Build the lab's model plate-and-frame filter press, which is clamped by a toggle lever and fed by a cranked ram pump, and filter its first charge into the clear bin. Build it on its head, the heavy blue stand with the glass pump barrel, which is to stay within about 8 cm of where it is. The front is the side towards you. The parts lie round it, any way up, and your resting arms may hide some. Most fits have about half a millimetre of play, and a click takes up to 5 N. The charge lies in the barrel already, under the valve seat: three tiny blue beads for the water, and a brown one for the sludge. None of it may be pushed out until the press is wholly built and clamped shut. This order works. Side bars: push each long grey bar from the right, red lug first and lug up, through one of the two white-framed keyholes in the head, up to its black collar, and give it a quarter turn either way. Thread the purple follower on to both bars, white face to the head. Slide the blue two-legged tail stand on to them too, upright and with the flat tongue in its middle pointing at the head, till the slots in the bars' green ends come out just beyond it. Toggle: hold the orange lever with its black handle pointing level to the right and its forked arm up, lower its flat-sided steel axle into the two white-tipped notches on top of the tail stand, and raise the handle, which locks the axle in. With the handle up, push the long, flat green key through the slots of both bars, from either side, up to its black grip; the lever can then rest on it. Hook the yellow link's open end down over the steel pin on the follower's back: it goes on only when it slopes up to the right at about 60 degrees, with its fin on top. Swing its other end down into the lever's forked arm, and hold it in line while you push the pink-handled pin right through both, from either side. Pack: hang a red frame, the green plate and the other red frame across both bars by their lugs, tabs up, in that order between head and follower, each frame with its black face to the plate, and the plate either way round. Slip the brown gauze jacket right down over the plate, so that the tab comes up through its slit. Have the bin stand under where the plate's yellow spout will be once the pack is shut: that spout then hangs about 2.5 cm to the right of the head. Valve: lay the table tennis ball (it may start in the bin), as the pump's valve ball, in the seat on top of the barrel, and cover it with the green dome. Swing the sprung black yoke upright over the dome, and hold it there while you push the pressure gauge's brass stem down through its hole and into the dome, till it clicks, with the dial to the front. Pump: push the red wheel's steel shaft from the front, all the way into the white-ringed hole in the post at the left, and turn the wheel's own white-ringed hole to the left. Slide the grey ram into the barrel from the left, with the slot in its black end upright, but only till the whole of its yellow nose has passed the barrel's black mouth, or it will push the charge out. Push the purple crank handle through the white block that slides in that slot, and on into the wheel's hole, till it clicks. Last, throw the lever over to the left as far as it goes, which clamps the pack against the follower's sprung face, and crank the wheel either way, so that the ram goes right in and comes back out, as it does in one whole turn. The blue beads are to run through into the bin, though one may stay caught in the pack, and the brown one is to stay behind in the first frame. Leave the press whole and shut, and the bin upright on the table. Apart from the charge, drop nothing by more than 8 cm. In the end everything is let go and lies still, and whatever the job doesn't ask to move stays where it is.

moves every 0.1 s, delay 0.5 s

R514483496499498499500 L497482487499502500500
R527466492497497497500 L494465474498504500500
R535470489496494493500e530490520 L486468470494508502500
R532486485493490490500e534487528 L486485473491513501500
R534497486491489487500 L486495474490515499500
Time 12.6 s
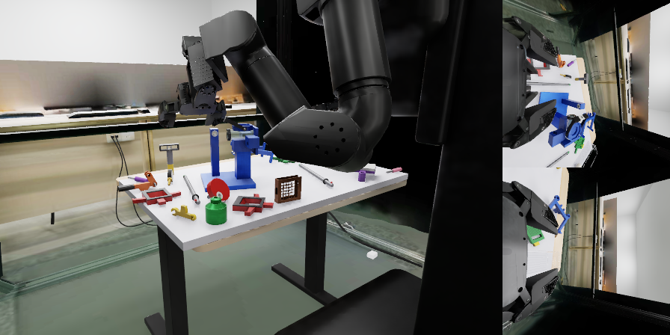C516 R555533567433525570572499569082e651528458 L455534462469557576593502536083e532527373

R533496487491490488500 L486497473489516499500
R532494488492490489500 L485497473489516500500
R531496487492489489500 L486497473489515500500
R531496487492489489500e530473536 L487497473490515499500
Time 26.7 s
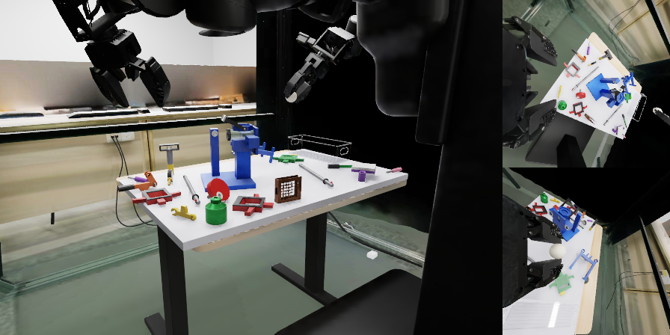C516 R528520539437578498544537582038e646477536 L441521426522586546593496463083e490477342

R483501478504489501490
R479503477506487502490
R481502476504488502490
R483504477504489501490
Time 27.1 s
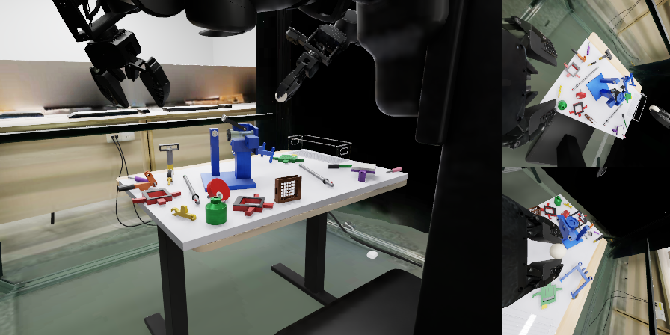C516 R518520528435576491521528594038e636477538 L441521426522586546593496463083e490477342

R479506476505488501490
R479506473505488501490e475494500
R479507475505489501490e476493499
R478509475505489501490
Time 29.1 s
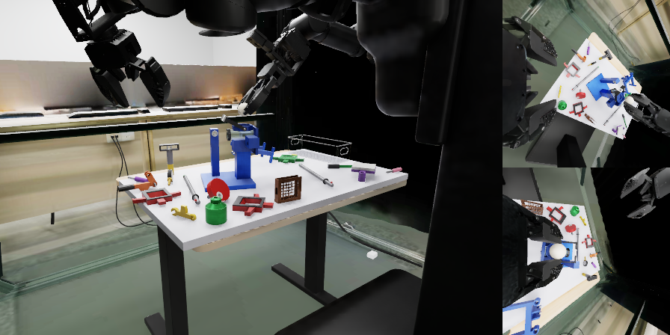C516 R490528494439575475466504594038e602476535 L441521426522586546593496463083e490477342

hold
hold
hold
hold
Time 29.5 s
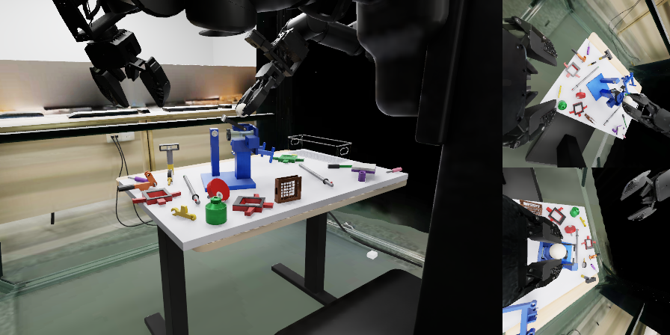C516 R489529492440575474464503593038e600475535 L441521426522586546593496463083e490477342

R499505501
R499509501
R500511500
R501508499
R501507499
R500508500
R501510499
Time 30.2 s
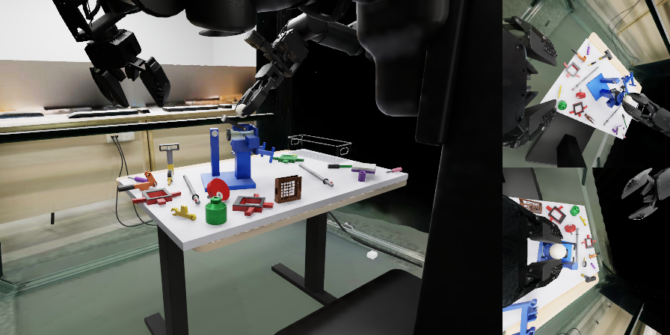C516 R488529493439575475464503593038e600475535 L441521426522586546593496463083e490477342

R501510499
R501507499
R501505500
R500502500
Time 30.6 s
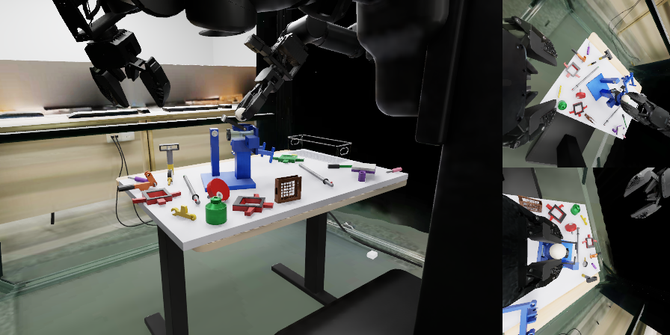C516 R488532493439575475464503593038e601476534 L441521426522586546593496463083e490477342

hold
hold
hold
hold
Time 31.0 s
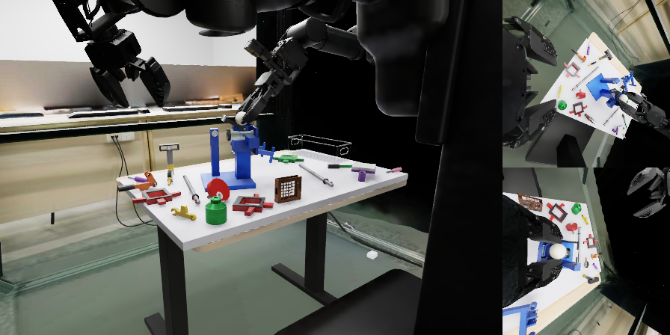C516 R488535493439575475464503593038e601477534 L441521426522586546593496463083e490477342

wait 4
R510496510500504499514
R521492521499508497500
R525488528500510497500
R514490517500506499493
R514494516500505499489
R521496521499508497490
R526496529500510496500
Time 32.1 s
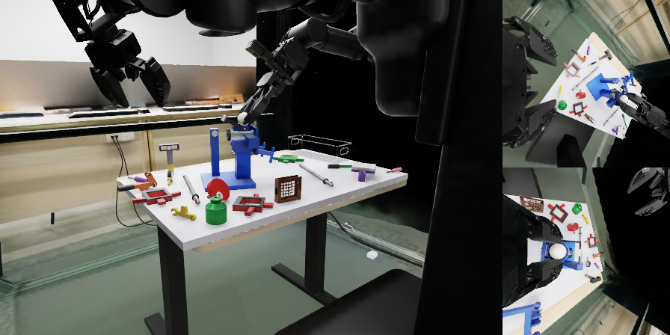C516 R491535495440577476468505595041e603477535 L441521426522586546593496463083e490477342

R515496518500506498500e514492505
R515499517500506498500e515492504
R521501522500508497500
R526503529500510496500
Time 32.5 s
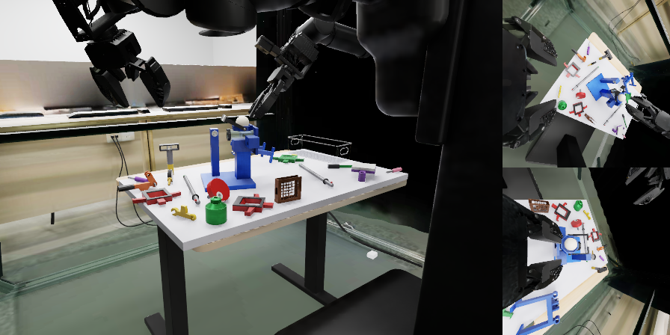C516 R499532503441579481478507597041e610476537 L441521426522586546593496463083e490477342

R516501518500506498500
R515502517500506498500
R521504521500508497500
R526506528500510496500
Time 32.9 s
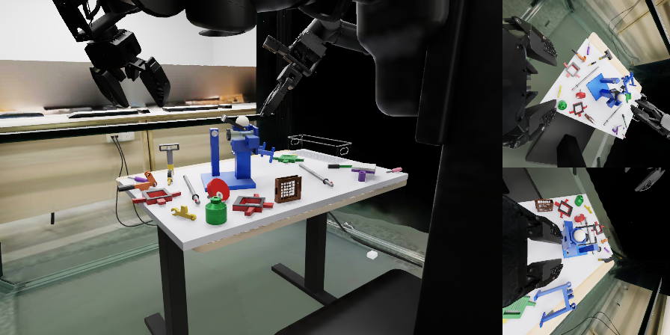C516 R507532511443581487489509599038e617474539 L441521426522586546593496463083e490477342

R516503517500506498500e514493501
R515504517499506498500e514492501
R521506521499508497500
R526508528500510496500
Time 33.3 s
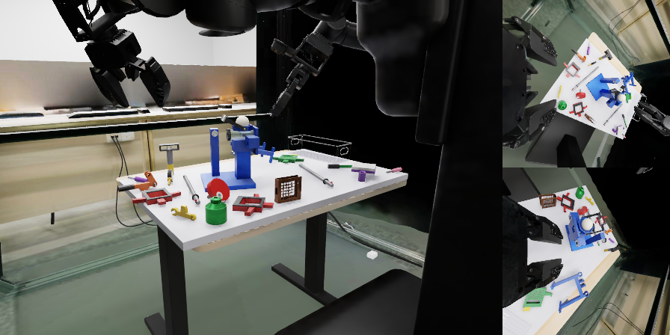C516 R515533520445583492500510600038e624473540 L441521426522586546593496463083e490477342

R516505518500506497500
R516506517500506497500
R522508521499508497500
R527510528499510496500
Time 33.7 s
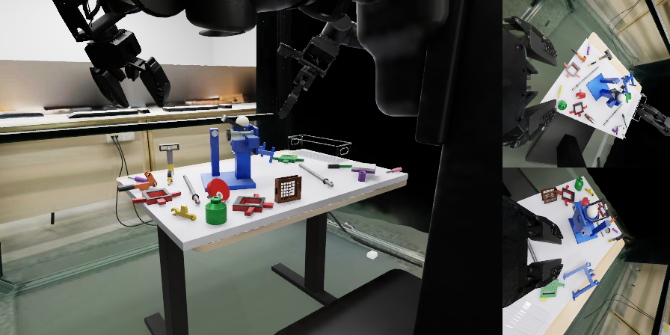C516 R524536529449586497513511599038e631471540 L441521426522586546593496463083e490477342

R517507518500507497500
R516507517500506497500
R521509521499508497500
R527512528499510496500e514492498
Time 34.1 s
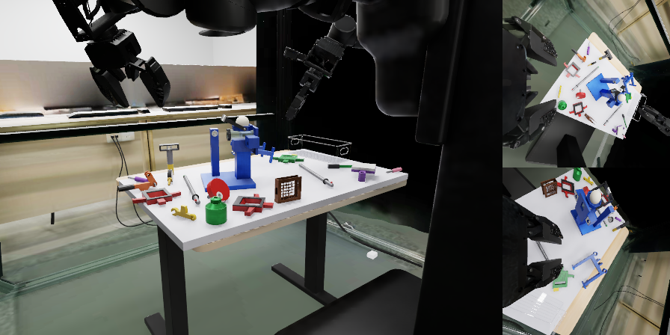C516 R531538537452588502523511597038e636470540 L441521426522586546593496463083e490477342

R517508517500506497500e509493499
R517506517500506497500
R520507522499508497500
R527510529500511496500
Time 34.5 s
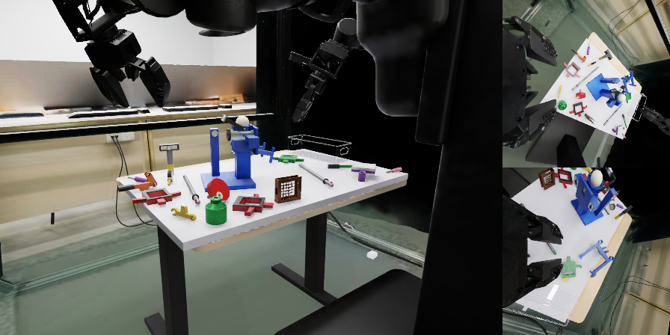C516 R538541544456590505532511594038e640470539 L441521426522586546593496463083e490477342

R517507518500507497500
R517508516499506497500
R521510521499508497500
R527512527499510496500
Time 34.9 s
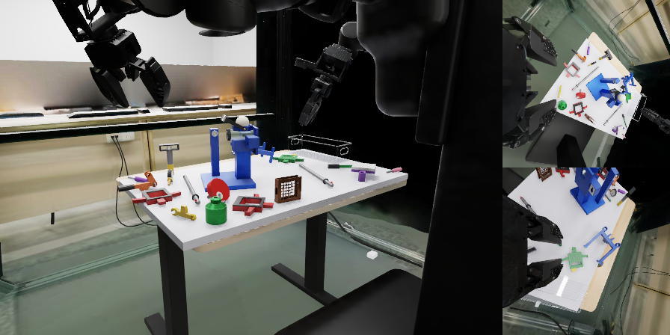C516 R545544552461592508542510590038e644468539 L441521426522586546593496463083e490477342

R518508517500506497500
R518507517500506497500
R522510521499508496500
R526512525499510496500e502494500
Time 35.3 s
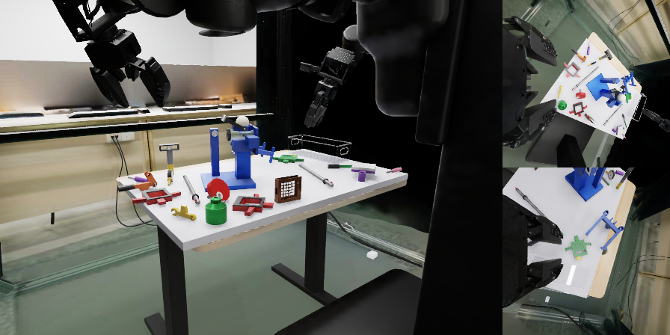C516 R553547560466593511552509585038e647468538 L441521426522586546593496463083e490477342

R518508517500507497500e501494500
R515505515500505498500
R512504514500504498500
R513504514500505498500
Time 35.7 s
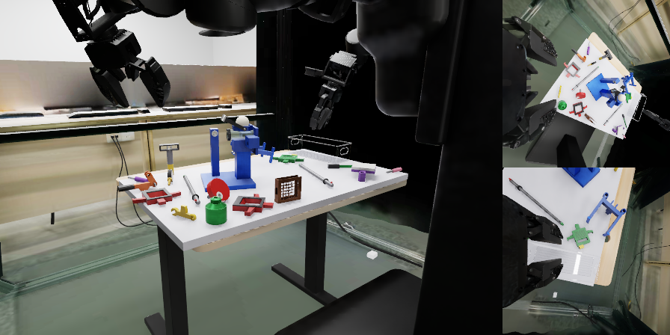C516 R560551568471595513561507579038e649468538 L441521426522586546593496463083e490477342

R510503511500504498500
R508502509500503498500
R507502508
R506501507500502499500
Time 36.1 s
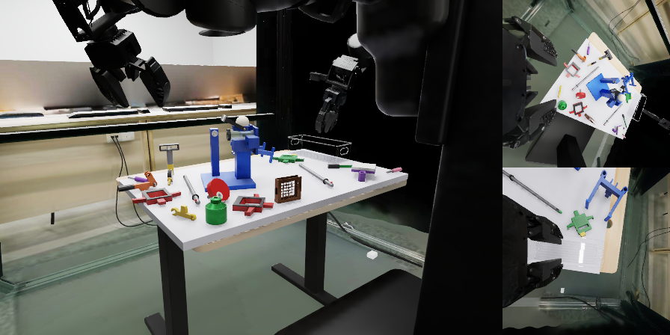C516 R568555575476596515568506573038e649467537 L441521426522586546593496463083e490477342

R505501506
R505501506500502499500
R505501506500502499500
R503500504
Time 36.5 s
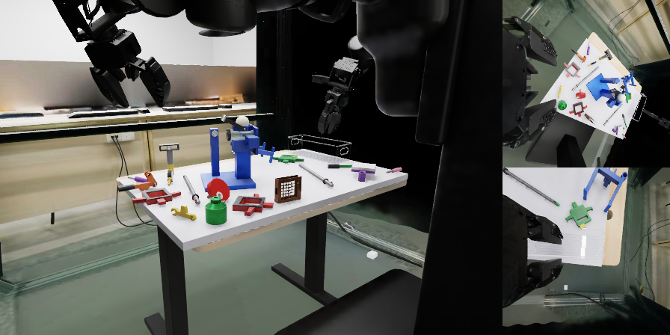C516 R571556578479597515572504570038e649467538 L441521426522586546593496463083e490477342

R502500503
hold
hold
hold
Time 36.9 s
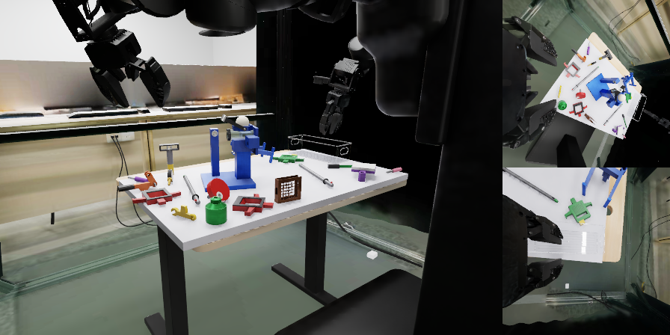C516 R573557581480597515573504568038e649467538 L441521426522586546593496463083e490477342

hold
R497509503
R495518504
R496521503
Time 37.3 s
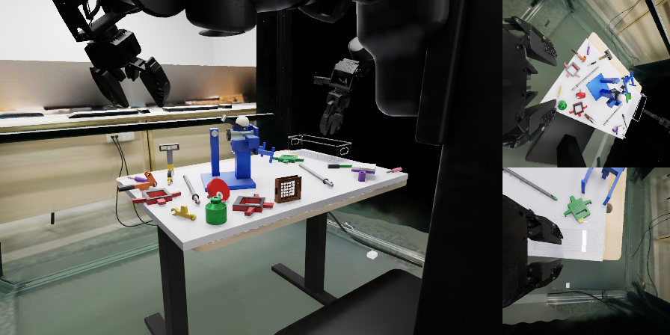C516 R574558581481597516574504567038e648467538 L441521426522586546593496463083e490477342

R499519502500501500500
R499514502
R499512500
R498510500
R499509501
R499509501
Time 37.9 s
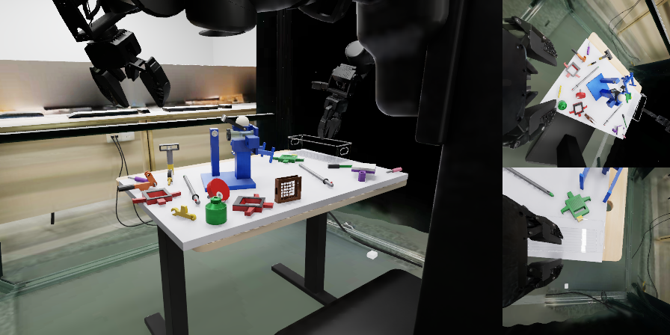C516 R572563583481597516574503567038e646469538 L441521426522586546593496463083e490477342

R500509501
R499508500
R500505500500500500462
R500503500500500500462
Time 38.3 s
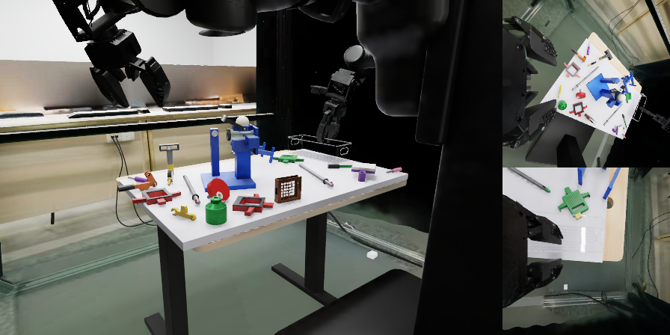C516 R572567584481597517574503567038e644471538 L441521426522586546593496463083e490477342

R501502500500500500471
R501501499500500500490
R502501499
R501502499
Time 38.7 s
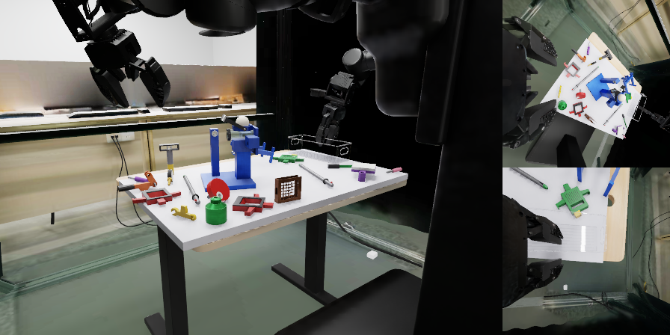C516 R571570584481597517574503567033e643472538 L441521426522586546593496463083e490477342

R501502500
R501502500
R501502500
R501502500
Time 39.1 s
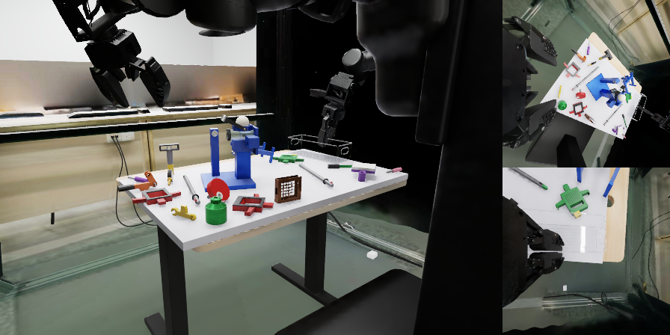C516 R571570584480597516574504567002e643472538 L441521426522586546593496463083e490477342

R502502500
R502501500
R502501500
R501502499
R501502499
R501502500
R502502500
R502501500
R502501500
R501502499
R498488494501500501498
R495474489502500503498
R486473479503500506498
R478478474504500509498
R478486467503500509498
R488493477502500505498
R487494478502501505498
R483492474502502507498
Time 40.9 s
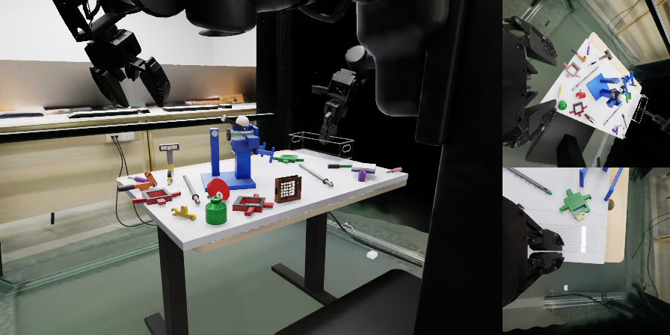C516 R570563580477595519575504566002e648471537 L441521426522586546593496463083e490477342

R479492465501502508498
R486495476500501504498
R487496477499502503498
R484496475500504504498
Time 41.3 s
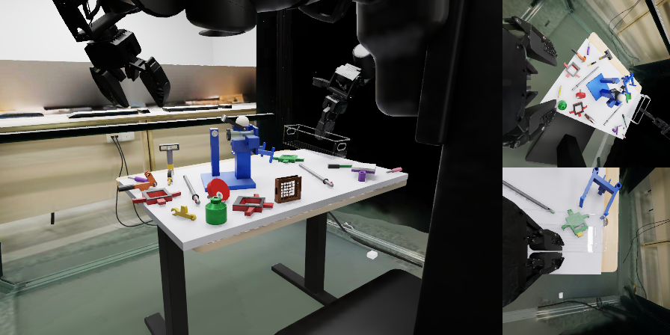C516 R564560571470593522575508566002e655471535 L441521426522586546593496463083e490477342

R480496465499504506498
R487498475499502503498e499500500
R487499476498503502498e494501503
R484498474499505502498
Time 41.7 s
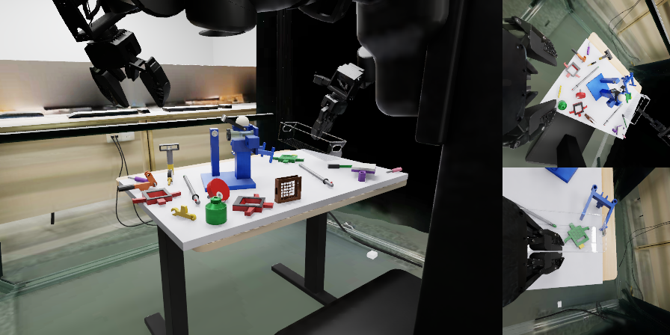C516 R558558561464590524576513564002e658472533 L441521426522586546593496463083e490477342

R480498465498505502498
R488500474498503501498
R488500476497503500498
R486500474497506499498
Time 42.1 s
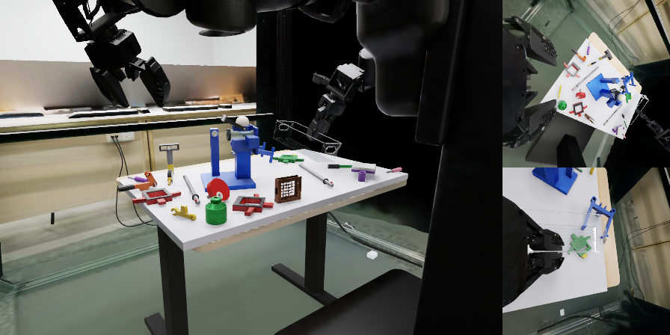C516 R553557551461588526579518559002e658474533 L441521426522586546593496463083e490477342

R479499464496506499498
R487499475497504499498
R488501477497504498498
R486502474497507496498
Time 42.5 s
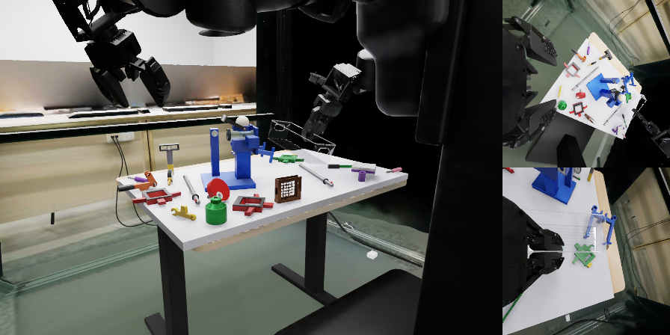C516 R547557542461588526582520554002e653477534 L441521426522586546593496463083e490477342

R480503465496507496498
R488502478498504498498e474503503
R489504479498504496498e470500503
R487506476498507494498
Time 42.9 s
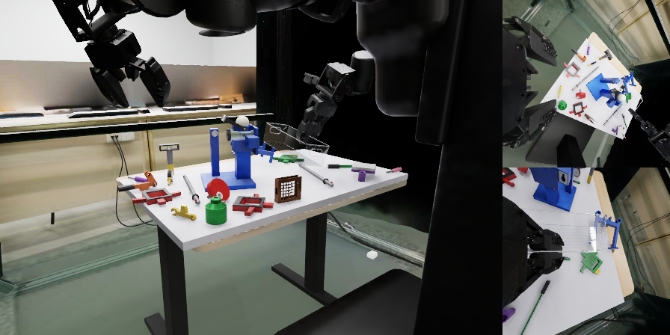C516 R541557531465590526586520546002e645482535 L441521426522586546593496463083e490477342

R480507467497507494498
R490506481498505495498e466499499
R490508482499504495498e464493499
R487509485501505494498
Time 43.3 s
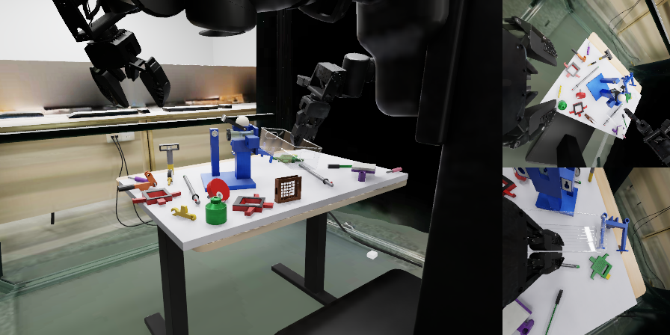C516 R536558521472593525591517538002e633487535 L441521426522586546593496463083e490477342

R485510480499504494498
R492507489499504496498e472493496
R493508494500503498498e478488499
R490507499
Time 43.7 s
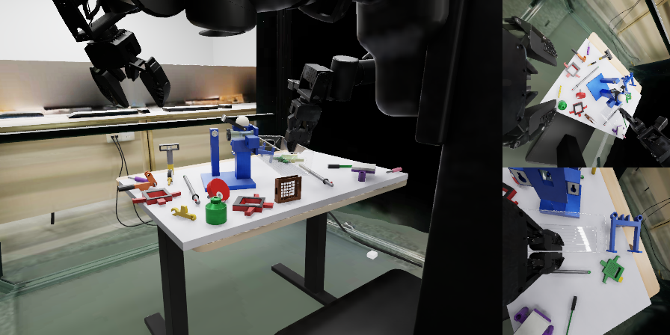C516 R531561511482596523595511530002e618489534 L441521426522586546593496463083e490477342

R491507499
R496504499e488488501
R496504498e487484501
R495502501
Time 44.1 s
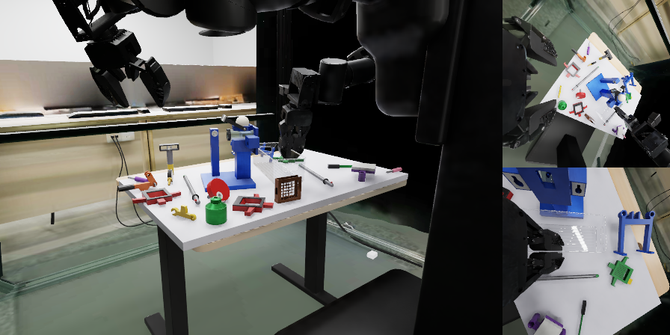C516 R526565504490597523597504525002e605488531 L441521426522586546593496463083e490477342

R494503501
R495505500
R494505499e488490498
R496505498e488488499
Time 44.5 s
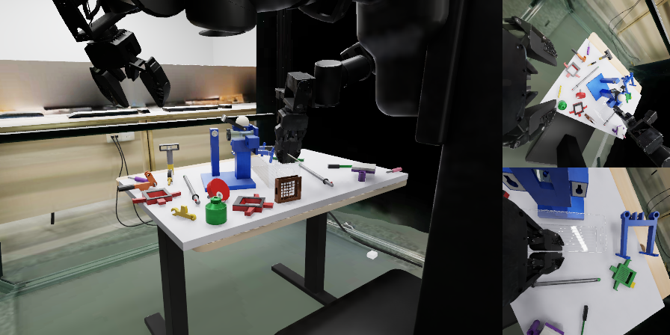C516 R524568503490597523597504524002e600486531 L441521426522586546593496463083e490477342

R497500503
R499499502
hold
hold
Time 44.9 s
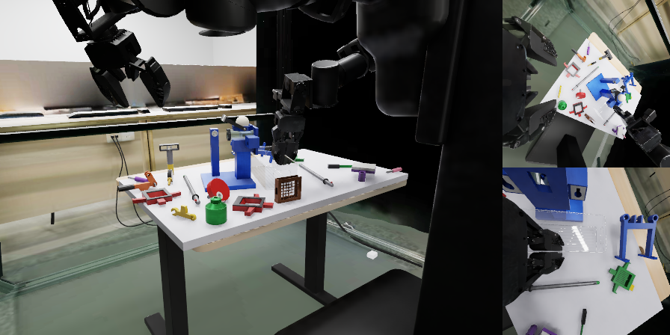C516 R522569503490597524597504524002e597483530 L441521426522586546593496463083e490477342

hold
R500499501500500499514
R500500501500500499509
R499500501500500500507
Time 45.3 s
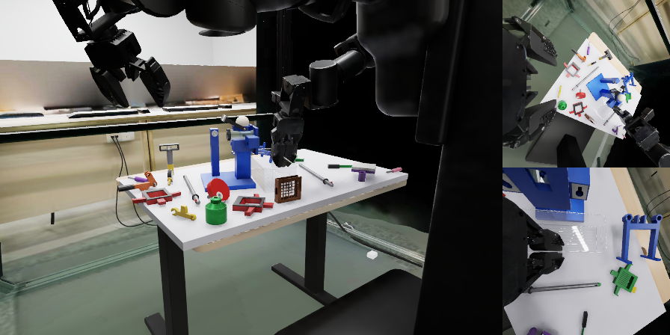C516 R521570503490597524597504525002e594481530 L441521426522586546593496463083e490477342

hold
hold
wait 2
R501489496
R503478494
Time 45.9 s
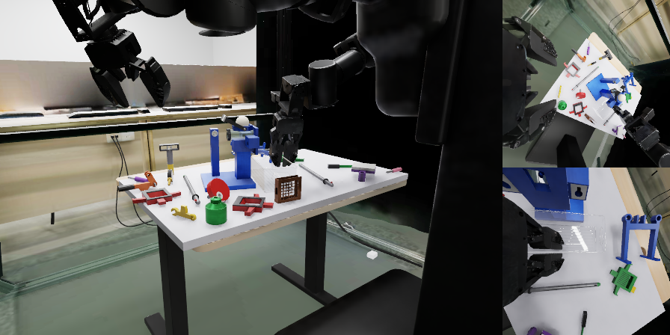C516 R521570503491597524597503525010e594480530 L441521426522586546593496463083e490477342

R502471493
R502471493e494474504
R501483495e494479502
R499493500
R502501500
hold
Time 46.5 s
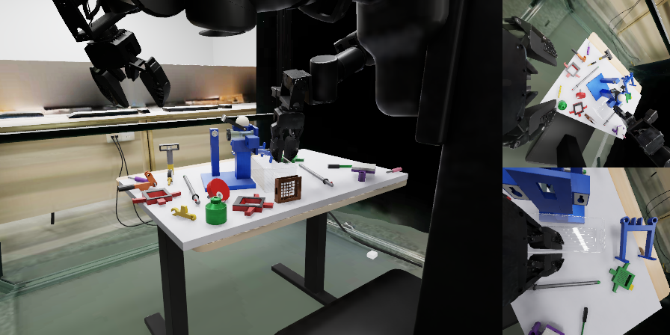C516 R521565501491597524597503525010e594478531 L441521426522586546593496463083e490477342

hold
hold
hold
hold
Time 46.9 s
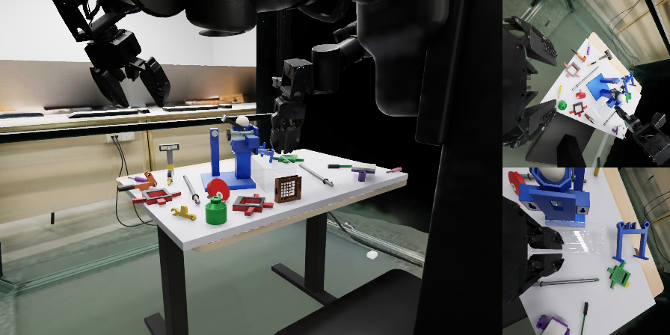C516 R521559500490597524597504524010e592473531 L441521426522586546593496463083e490477342

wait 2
L503511509500495500460
L506522519500490500460
L511526522499490499460
L510526521499490499462
L510526523500489500479
L510525522500490499489
L511525523500490499500
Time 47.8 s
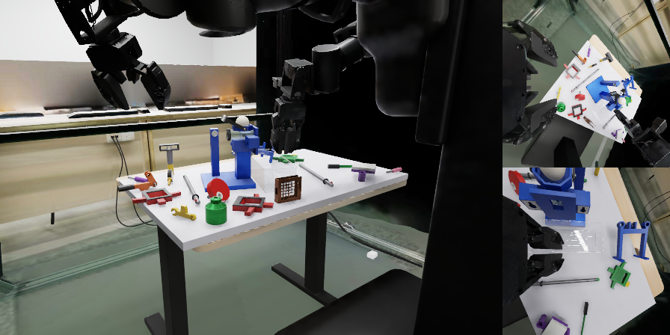C516 R522559500490597524597504525010e592473531 L441524429518586547595497468073e490477343

L510526524500489499500
L511525524500491499500
L510525523500491499500
L510526524500489499500
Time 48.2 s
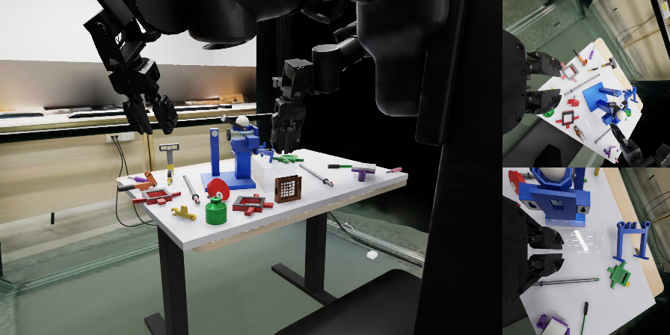C516 R522559500490597524597504525010e592473531 L444535437511587549599497483030e489480345

L511524524501490499500
L511523526501490499500
L510524526500490499500
L511522525501491499500
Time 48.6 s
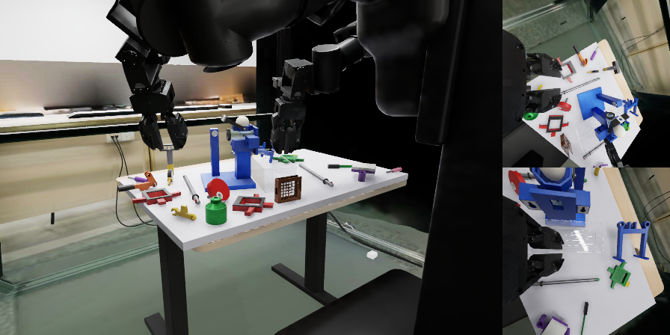C516 R522559500490597524597504525010e592473531 L446545446504587549600497499029e487487350

L507513517501495500500
L505511513501495500500e503512512
L502511512500494500500e503510512
L506512512500495498500
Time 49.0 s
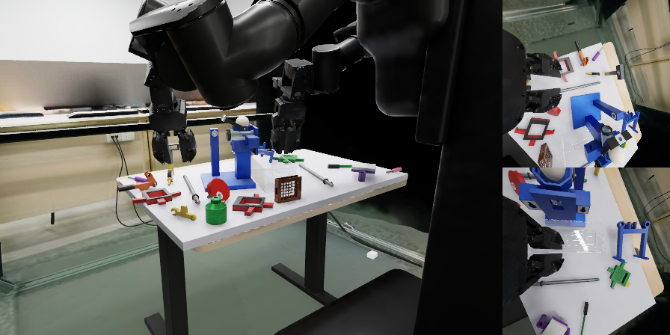C516 R522559500490597524597504525010e592473531 L449556454496587548599497515029e488498358

L505509510500497499500
L504507508500497500500
L502506506
L502505506501498499500e499500502
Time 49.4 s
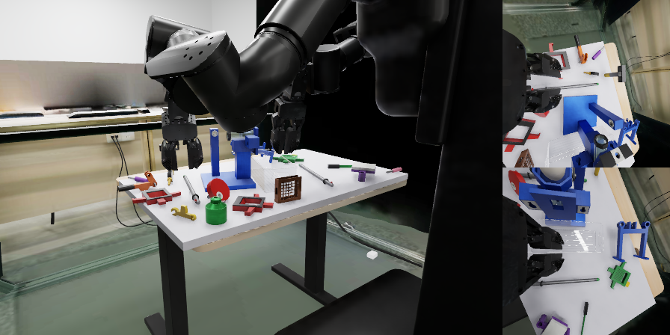C516 R522559500490597524597504525010e592473531 L451562460491587548597497524029e491507365

L501505505e497498500
L502505504500498500500
L502505504
L503504505500498500500e497498501
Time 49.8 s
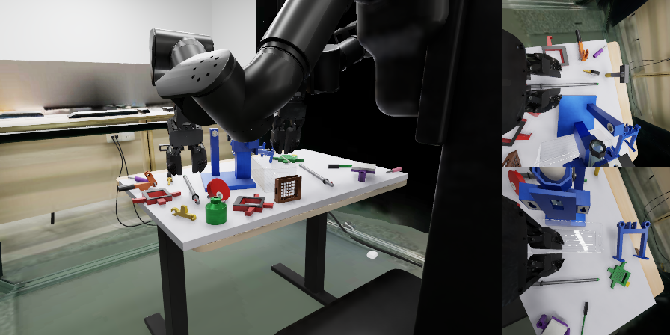C516 R522559500490597524597504525010e592473531 L453566463489587547596496529029e493512369

L500502503e495496498
hold
hold
hold
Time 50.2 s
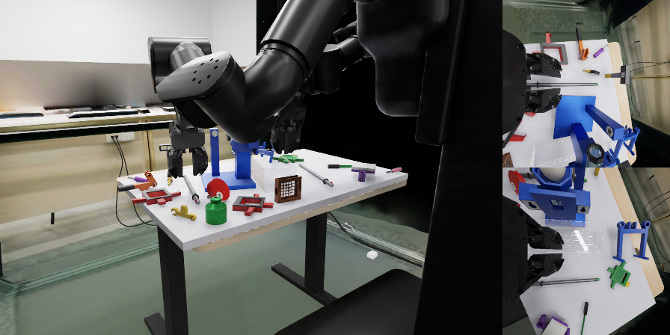C516 R522559500490597524597504525010e592473531 L453568465488587547595496532029e493512370

hold
L500510505
L499517509500501499500
L500519510e492494501
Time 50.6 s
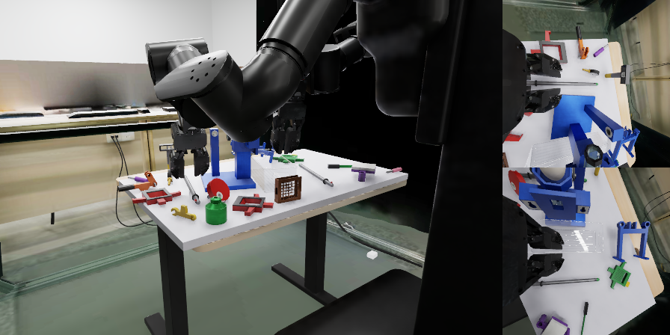C516 R522559500490597524597504525010e592473531 L453568466487587547594496533029e492512370

L499513507e492493499
L499511505
L499509505
L499508506
L500506505
L500505504e495495499
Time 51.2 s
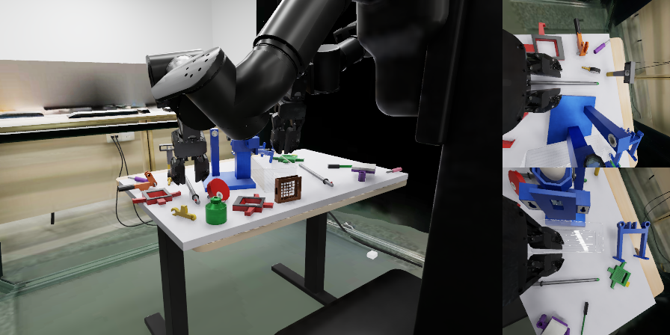C516 R522559500490597524597504525010e592473531 L453574469488587547594495533029e490511371

L500505504e495495499
L499504503
L500504503
L501504503
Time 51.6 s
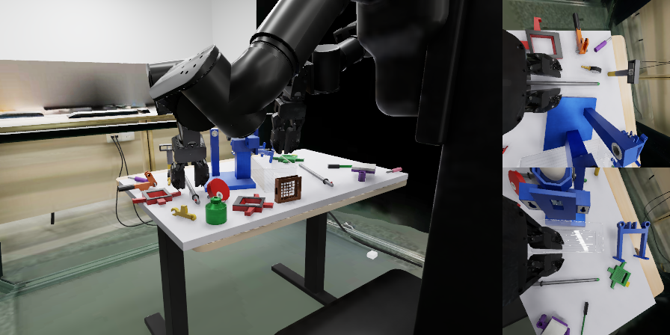C516 R522559500490597524597504525010e592473531 L452578470488587547594496533029e489510372

L501503502501500500472
L502502501501500499472
L503503499500500499479
L503503498499500499489
